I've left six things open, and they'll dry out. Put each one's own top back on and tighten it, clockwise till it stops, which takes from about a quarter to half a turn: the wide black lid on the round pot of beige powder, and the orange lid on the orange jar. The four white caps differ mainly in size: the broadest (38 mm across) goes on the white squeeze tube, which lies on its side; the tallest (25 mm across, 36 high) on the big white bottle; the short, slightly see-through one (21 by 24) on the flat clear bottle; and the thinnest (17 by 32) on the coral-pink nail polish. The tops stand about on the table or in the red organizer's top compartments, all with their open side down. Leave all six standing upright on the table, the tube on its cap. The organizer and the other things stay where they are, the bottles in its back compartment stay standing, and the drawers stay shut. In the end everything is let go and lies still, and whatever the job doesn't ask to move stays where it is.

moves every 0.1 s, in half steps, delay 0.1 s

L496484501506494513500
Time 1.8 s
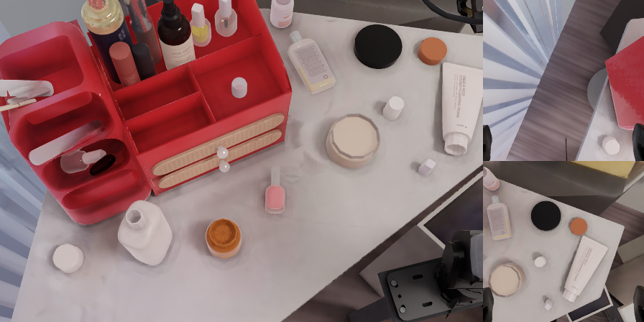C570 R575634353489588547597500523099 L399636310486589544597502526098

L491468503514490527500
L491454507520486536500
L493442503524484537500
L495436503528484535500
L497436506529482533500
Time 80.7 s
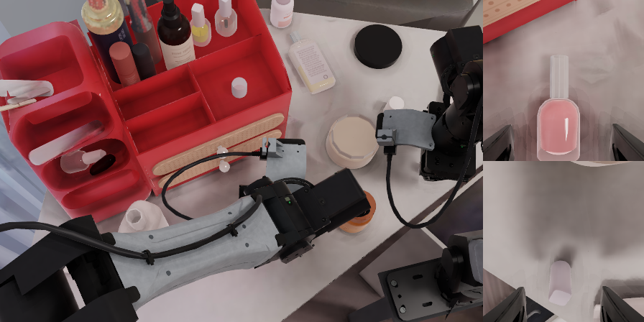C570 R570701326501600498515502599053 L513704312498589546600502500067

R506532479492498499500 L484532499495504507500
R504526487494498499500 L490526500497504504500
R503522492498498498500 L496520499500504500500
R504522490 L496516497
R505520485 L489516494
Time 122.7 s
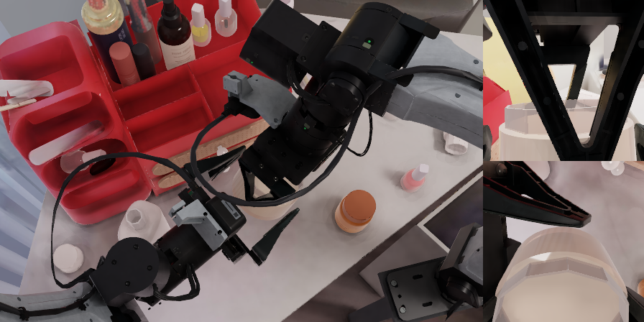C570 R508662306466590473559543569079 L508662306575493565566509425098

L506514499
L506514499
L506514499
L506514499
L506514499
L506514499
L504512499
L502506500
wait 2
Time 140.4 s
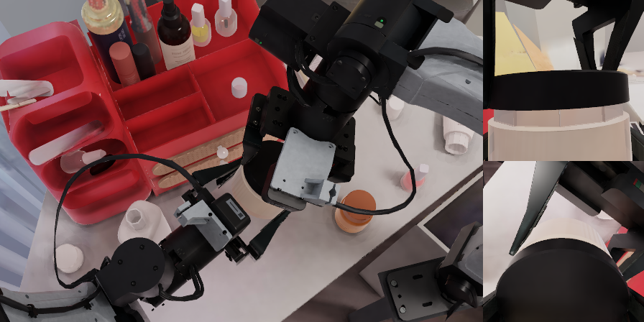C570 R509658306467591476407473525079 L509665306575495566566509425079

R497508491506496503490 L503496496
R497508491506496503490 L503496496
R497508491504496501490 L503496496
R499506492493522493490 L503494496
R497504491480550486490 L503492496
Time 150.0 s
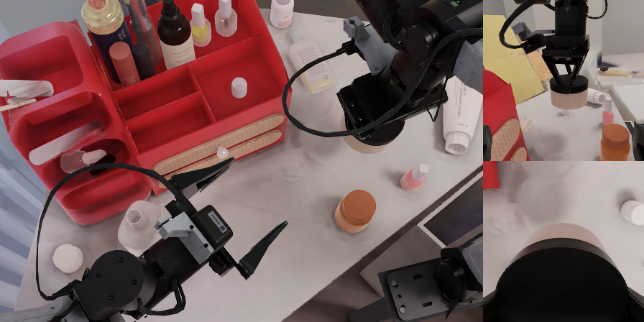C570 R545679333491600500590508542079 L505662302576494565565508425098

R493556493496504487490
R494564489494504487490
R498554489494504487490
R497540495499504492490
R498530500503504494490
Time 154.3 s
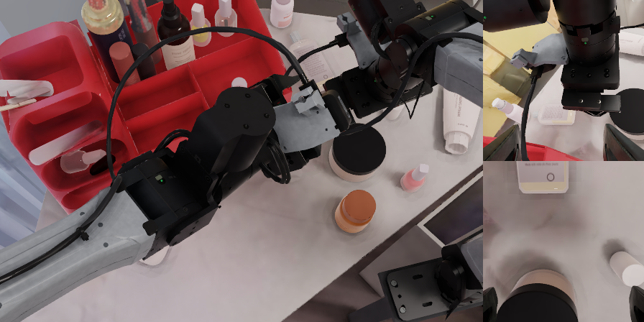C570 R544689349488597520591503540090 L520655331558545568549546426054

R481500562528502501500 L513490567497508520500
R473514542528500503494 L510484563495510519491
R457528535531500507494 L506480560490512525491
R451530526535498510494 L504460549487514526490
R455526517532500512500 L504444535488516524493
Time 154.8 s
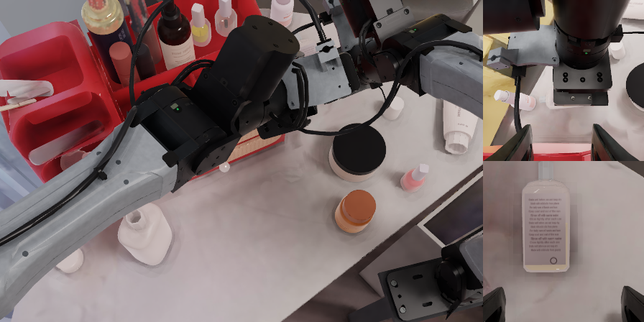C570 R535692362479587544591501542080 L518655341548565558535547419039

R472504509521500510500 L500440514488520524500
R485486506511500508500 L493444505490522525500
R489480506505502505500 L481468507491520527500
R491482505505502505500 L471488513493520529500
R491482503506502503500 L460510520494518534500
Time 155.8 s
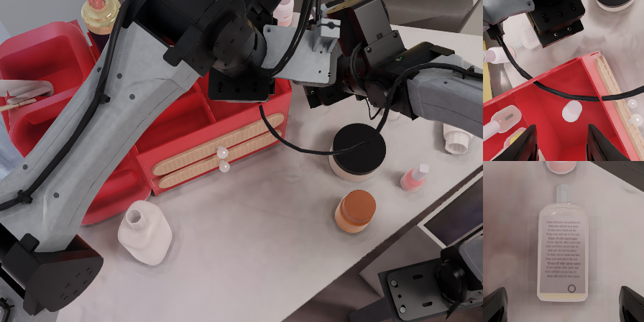C570 R532694363475583550590501543079 L503650337520592534495535407035

R495482505 L471518526501510518500
R497484506 L472520524499508516500
R497484506 L476520524500506514500
R497484506 L478518523500504512500
R497484506 L484516522498502510500
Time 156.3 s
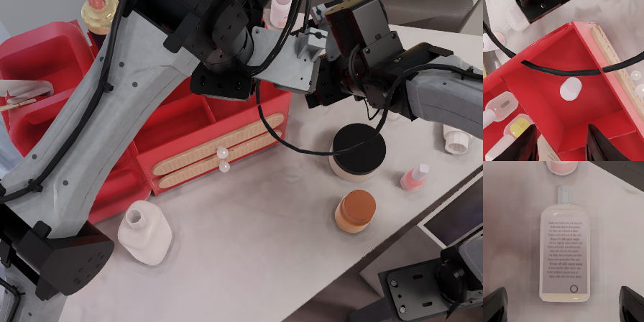C570 R532694363475583550590501543079 L497653338510594531483532407035

R497484506 L495512517499502504500
R497484506 L506514515498500498500
R495486503 L509514508
R495488503 L507514507497498495500
R497492504 L503510507
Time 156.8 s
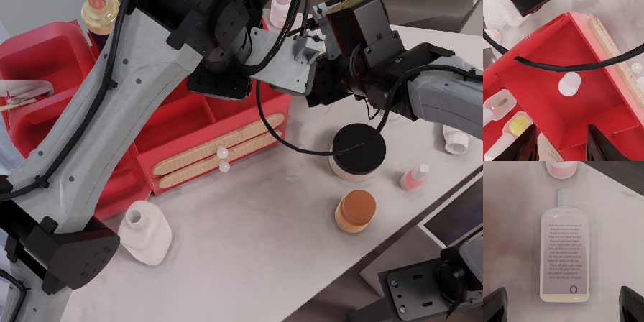C570 R531692363475582551590501543079 L496654338508595530481531407035

R497494504 L503502507
R497494504 L503500507
R497494504 L503500507
R497494504 L503500507
R497494504 L503500507
R497494504 L503500507
R497494504 L503500507
R497494504 L503500507
R497494504 L503500507
R497494504 L503498507
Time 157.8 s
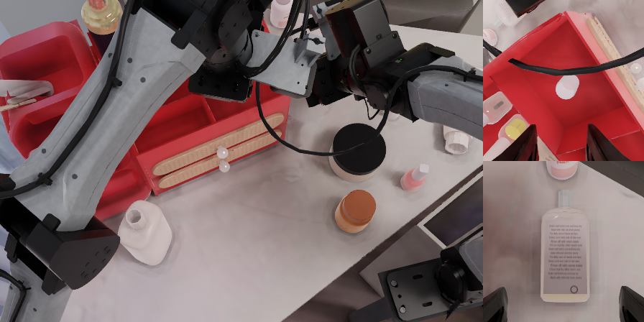C570 R532692363475582552591501542079 L497655339508595529481530407035

R497494504 L503496507
R497496504 L503496507
R500498502 L503496507
L503496507
L503496507
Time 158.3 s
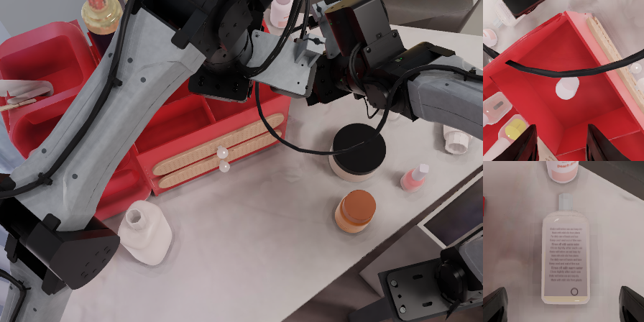C570 R531692364475582552591501543079 L497655339508595529481530407035

L505510509498508498500
L504520513496516501500
L506526513493520503500
L506524513494516501500
L506528515494514501500
L505528517496514499500
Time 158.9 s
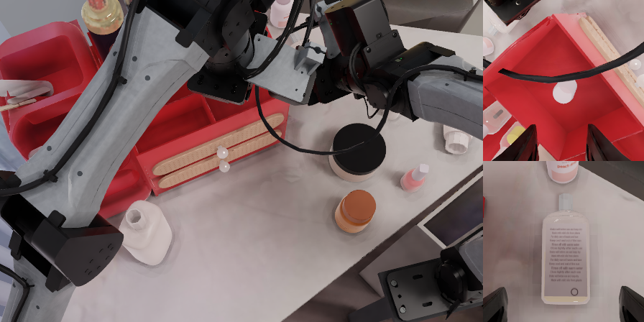C570 R531692364475581552591501543079 L497656339508596527472529408035

L505532517494514501500
L504536515493514503500
L504536515491514503500
L504534515492512501500
L504532515494506501500
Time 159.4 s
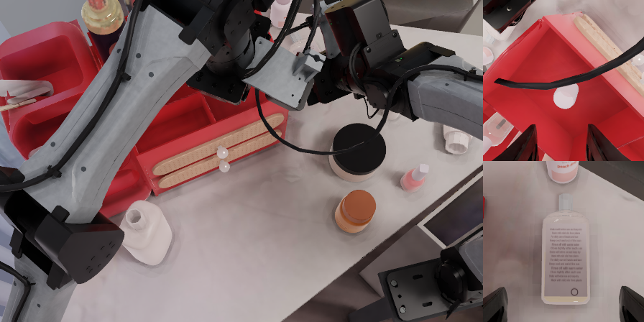C570 R531692364475581552591501542079 L497659339508596526463527411035

L502522513
L502518511
L502520511
L502520511
L502518511
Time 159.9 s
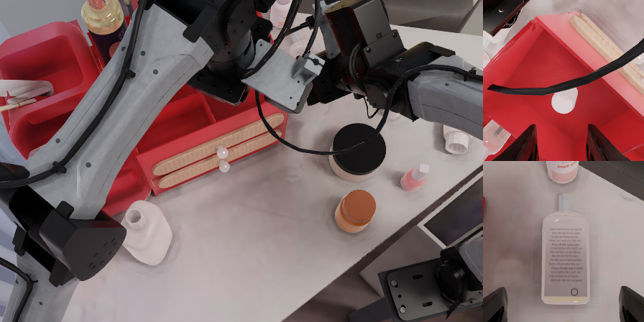C570 R531692364475581552591501543079 L497660340508597525460526412035

L502514511
L502514511
L502514511
L502514511
L502514511
L502514511
L502514511
L502514511
L502514511
L502514511
L504516513495498495500
L503520517495498495500
L504516513497498495500
L502512511
L503512509
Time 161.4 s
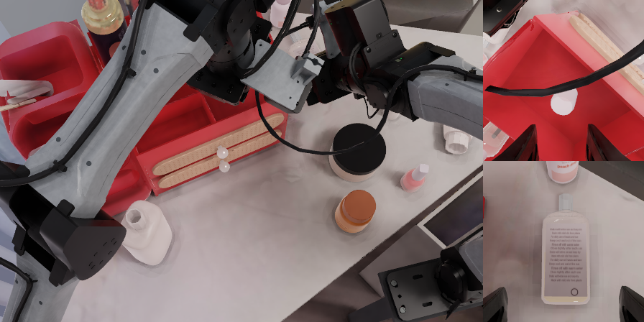C570 R531692364475581552591501542079 L497661340508597524460526412035

L503512509
L503512509
L503512509
L503512509
L503512509
L503512509
L503512509
L503512509
L501512508
L501512508
L501512508
L501512508
R493518517 L502522511496500499500
R488536534500502500500 L504534513494500501500
R485556538 L504542513491498503500
R490564533492502497500 L502548513489498502500
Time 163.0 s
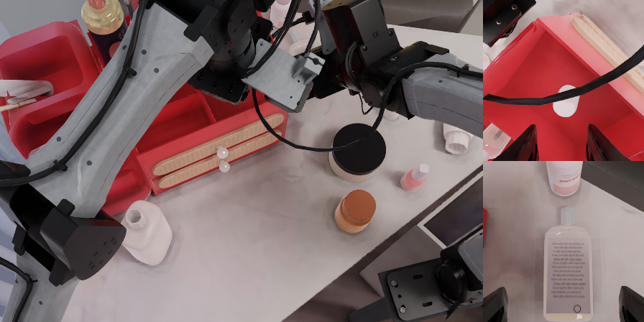C570 R529695368473580554590501543079 L498662340508597524460525412035

R495550530494502497500 L502546513491498503500
R498532524 L502534511494498501500
R499528520 L502532511494498501500
R499528520 L502532511494498501500
R499532520 L502534511492498501500
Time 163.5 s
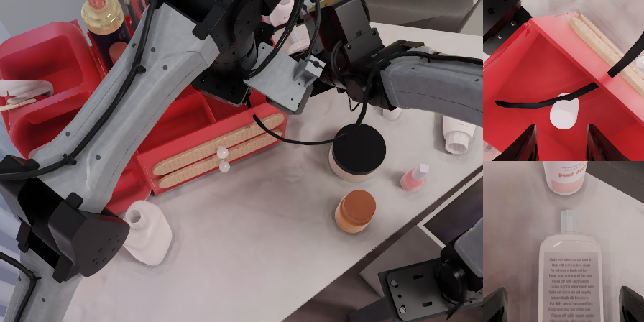C570 R527701372474580554591501542079 L498665341507597522460523411035

R501532516 L502534511494498501500
R499528516 L502530511494498501500
R499526516 L500526510
R499528516 L500528510494498501500
R502526513 L501524508
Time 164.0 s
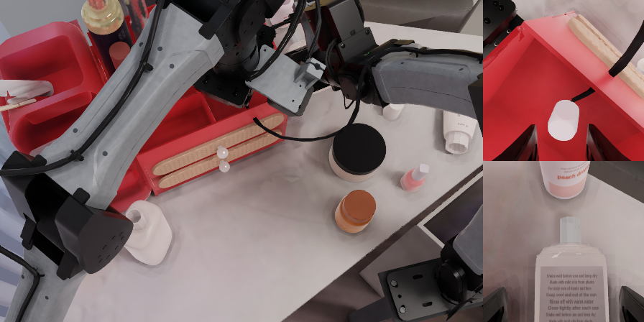C570 R526704374474580554591501542079 L498667341506598520460521411035

R505522509 L501522508
R505516509 L501518508
R505514509 L501516508
R503516507 L501516508
R503516505 L501516508
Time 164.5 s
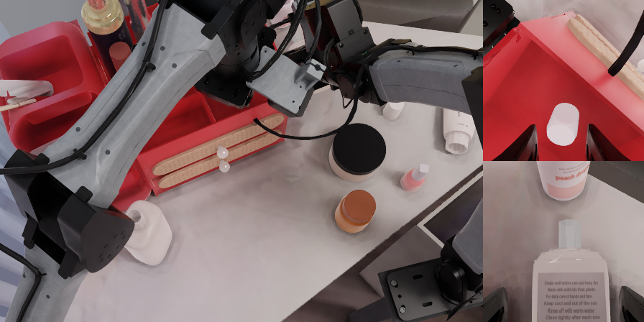C570 R526705374474580554591501541079 L498668341505598520459520411035

R503516505 L501516508
R505516505 L501514508
R503516505 L501514508
R505516505 L501514508
R503516505 L501514508
R505516505 L501514508
R505516505 L501514508
R505516505 L501514508
R505516505 L501514508
R505516505 L501514508
R503514505 L501514508
R500508502 L501514508
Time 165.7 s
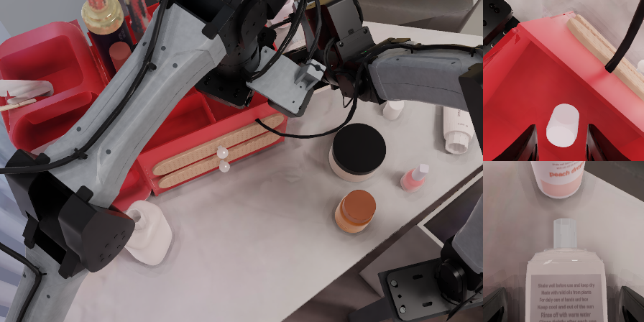C570 R527706375476581553591501541079 L498669341505598520459520411035

L501514508
L501514508
L501510508
L501506506
L501504506
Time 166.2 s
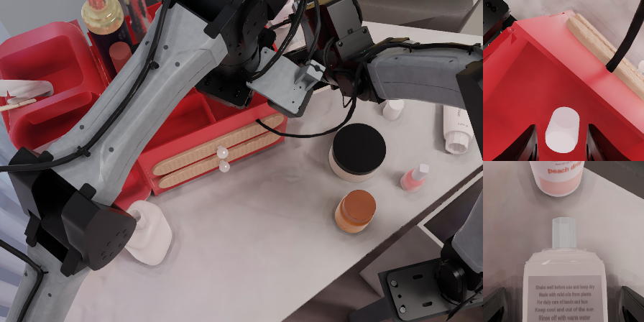C570 R526707375475582552591501541079 L498670342505598519460519411035

L501504506
L501504506
L501504506
L501504506
L501504504
L501504504
L501504504
L501504504
R500500500500500500460 L501504504498500498465
R500500500500500500460 L501504504498500498465
R500500500500500500460 L501504506498500498480
R502500500500500500460 L501504506498500498480
R502500500500500500460 L501504506498498498480
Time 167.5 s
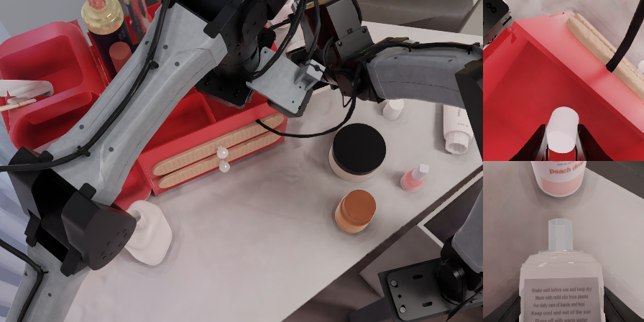C570 R526707375475582552591501541050 L498670342505598519459519411021

R500500500500500500460 L501504506
R499458504502500502490 L502464500508500491490
R496418510503500505490 L501422494515500486490
R508394491504496515490 L493400491516486478490
R517376474507492528490 L487380492517474470490
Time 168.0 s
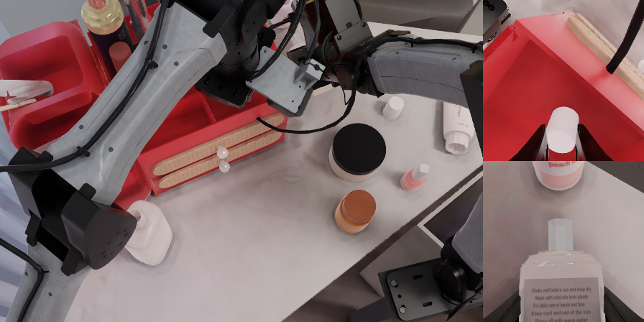C570 R527702374476584549591502542050 L498667341506598520460520411021

R522384457506488534490 L485392491511466469490
R522410441502486533490 L485414493507464471490
R523440425497484528490 L487438496503462472490
R514470440495486519490 L493454495502472478490
R506462440499484520490 L491460492499472480490
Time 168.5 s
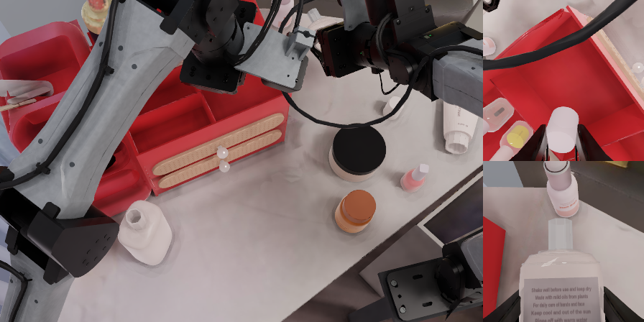C570 R532682369459575552587516546050 L495655341514596525479528406021

R503456436500482522490 L491464492497470479490
R507442424503482527490 L487464494495466479490
R502456443505486521490 L489464494499474482490
R492460442505482521490 L489462494499472482490
R486462437503478521490 L489462492497470481490
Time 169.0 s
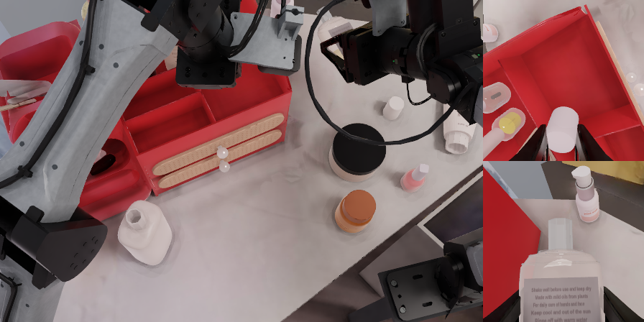C570 R533670360443564552580527554050 L494652340517595525497526403021

R487454431504476523490 L487462492497466479490
R481446436508476522490 L485460491497466479490
R476454437509476520490 L486458489497468479490
R472460438507476517490 L488458490497470481490
R470462440506474515490 L490464490497470481490
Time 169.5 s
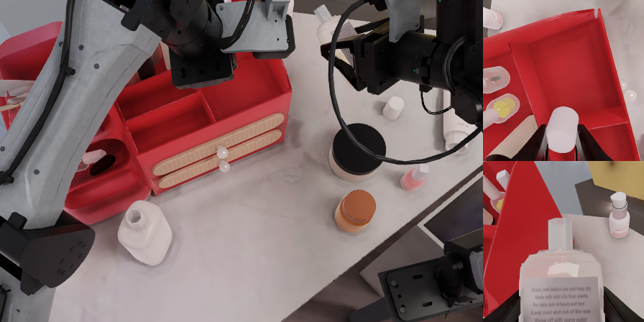C570 R530657352430551549569531565050 L492649339520595525517522404021

R468462440508474514490 L490466490497470481490
R465458441510472514490 L488464488497470481490
R465448441514472515490 L490460488497470481490
R465444443514472515490 L490464488497470483490
R455446433517466517490 L489464484491464480490
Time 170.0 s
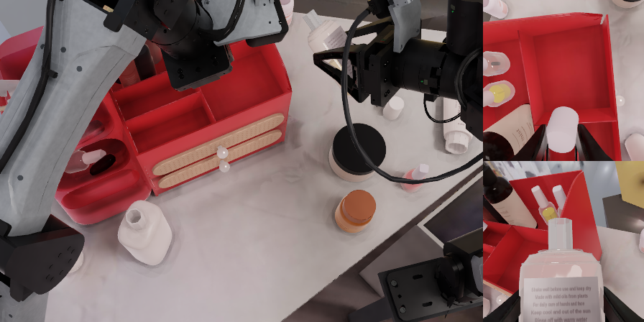C570 R525649344420543542557532576050 L491647338522594525534517407021

R448446424521460518490 L483460479490456478490
R439462417525456519490 L482458473486450475490
R436488414524454514490 L483458467486448475490
R437528418517456509490 L484468465482450477490
R438556426511460504490 L486478465479452480490
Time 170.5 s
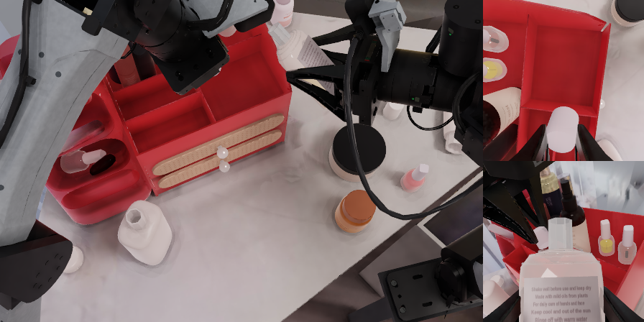C570 R512640332407525525531521593050 L489643334525594523558504419021

R451558441508468501490 L489482472483460483490
R456558438510470502490 L489484468482458485490
R455552429517468507490 L490484464480456484490
R468546438511474504490 L491480470486464485490
R475550431511474506490 L494480466484462485490
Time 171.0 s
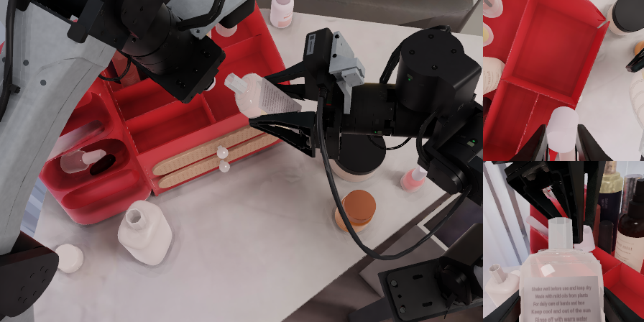C570 R502645323402517510512511599050 L487644330526595518574492434021

R475544423516472513490 L492482462482458485490
R483540434511478508490 L493484470486466487490
R490546429509478506490 L495482469486464487490
R494538418516476515490 L496482465482460487490
R500538407517472517490 L495482459480452486490
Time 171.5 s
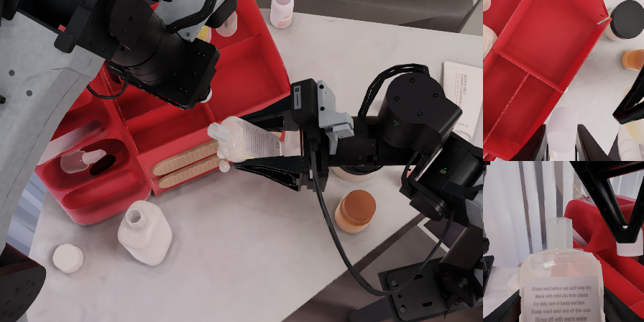C570 R497647311400505496496497600050 L486643326528595514586482452021

R508546406514472515490 L495480457478450484490
R509528445507486509490 L498478455478448484490
R506514479500498502490 L502478456478448484490
R505510497 L504480454476450484490
R505508497 L504480454476450484490
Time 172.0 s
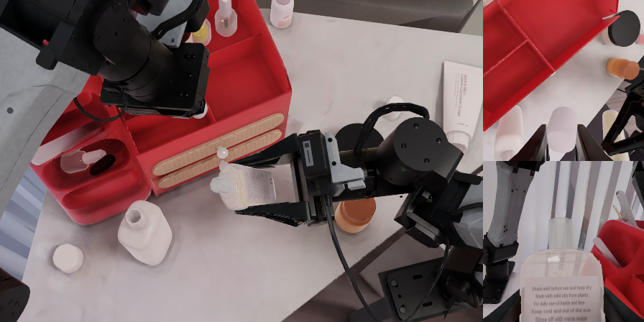C570 R497649300401494484485486598050 L486641320530595510594472483021

R505508497 L504480454476448484490
R505508495 L504478452476448484490
R505508495 L504474454477448482490
R505508495 L504474454477448482490
R505508495 L502472454477448482490
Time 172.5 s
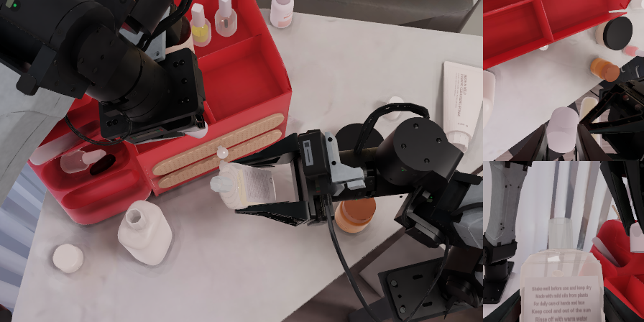C570 R497649300401494484485486598050 L486639313535593507592465517021

R505508495 L504470454477448482490
R505510495 L504468454475450481490
R503514496 L504468454475450481490
R502512498 L502470452472452483490
R502510498 L501470447472452483490
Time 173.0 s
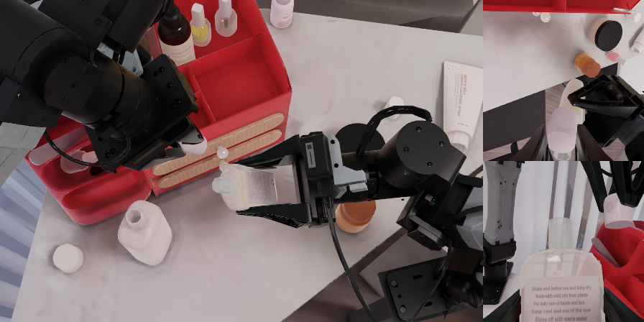C570 R498648299401494485486486598050 L486634305542590506576461551021

R502508498 L501470447472454483490
R502510498 L501470447470454483490
R502508498 L501472447470454483490
R502508498 L501476447468454484490
R502508498 L507494461471462493490
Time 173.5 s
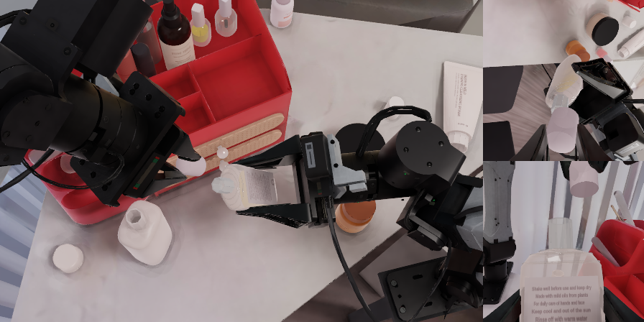C570 R498649299401494486486486598050 L486629298549587505558464573021

R502508498 L512510478474472500490
R502508498 L516524489479480505490
R502508498 L515528494483486505490
R500506498 L514530498485488507490
L513528504486490508490
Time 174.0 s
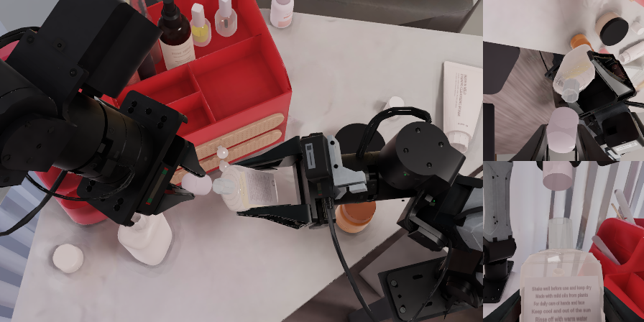C570 R498649299401495486486486598050 L488630294549587501546473585021

L511520504491494507490
L503510507497494504490
L497500506504496503490
L493494507506496501490
L495494505506498501490
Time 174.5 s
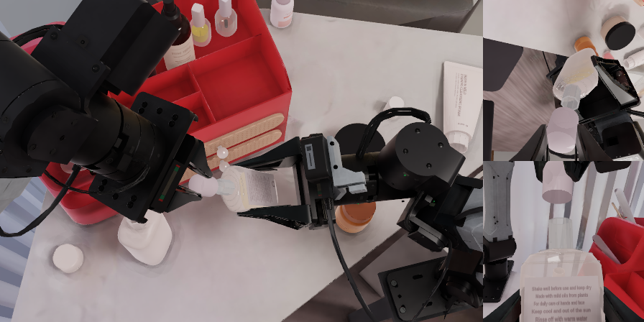C570 R498650299401495486486487598050 L489632295547588499544477587021

L495494505
L495494503
L497494504
L497494504
L497494504
L497494504
L495494503
L497494504
L498494502
L498492502
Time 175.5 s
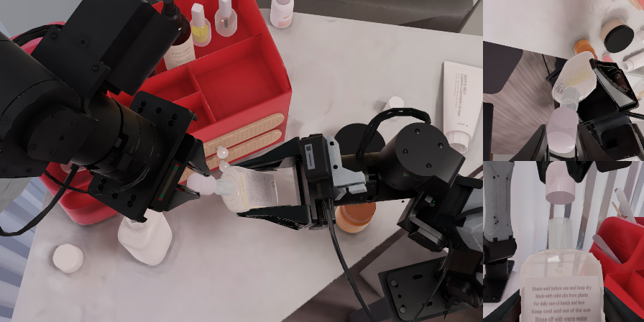C570 R498650299401495486486487598050 L489632295547589500544477587021

L498492502
L498492502
L504500503
L508506503502498498490
L508512501
L503514494
L505514493498496500490
L507514493
